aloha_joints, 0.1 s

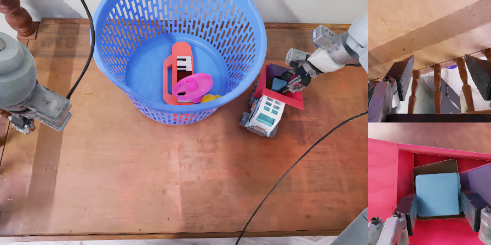R joints -114 -56 37 64 85 3 -69, 554 -343 111, 2 38 -92, 96 -27 -9, 47. L joints 67 64 -42 -114 -45 6 66, 389 306 259, 17 24 -96, -91 41 -6, 59. Camera 144 2 865, 35 -5 -93, -1 -100 5
[1.173, 1.125, -0.736, -1.993, -0.785, 0.097, 1.150, 0.59, -1.992, -0.985, 0.639, 1.120, 1.489, 0.051, -1.197, 0.47]

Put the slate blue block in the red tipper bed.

[1.173, 1.125, -0.736, -1.993, -0.785, 0.097, 1.150, 0.60, -1.984, -0.984, 0.636, 1.118, 1.488, 0.051, -1.206, 0.62]
